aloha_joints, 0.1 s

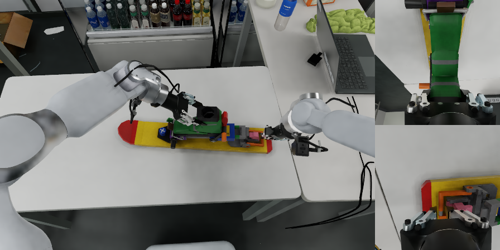R joints 50 48 -116 87 -27 26 -24, 557 -261 41, 27 15 -95, 8 98 18, 16. L joints -42 -70 106 -63 91 9 -56, 580 -32 170, -7 -80 -60, 100 -10 2, 54. Camera 168 37 896, 47 -1 -88, -3 -100 0
[-0.730, -1.217, 1.851, -1.098, 1.590, 0.155, -0.974, 0.60, 0.872, 0.835, -2.029, 1.515, -0.470, 0.458, -0.414, 0.18]

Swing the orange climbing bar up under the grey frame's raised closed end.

[-0.684, -1.150, 1.818, -1.065, 1.549, 0.239, -1.048, 0.43, 0.843, 0.846, -2.027, 1.496, -0.476, 0.446, -0.401, 0.18]
